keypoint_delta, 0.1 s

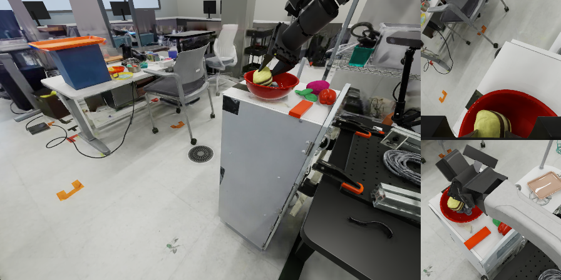R 165 165 530, -32 71 63, 89 45 -6, 32. Camera 226, -1 63 78, 100 1 0

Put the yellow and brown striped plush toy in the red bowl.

R500500495470489498523517495
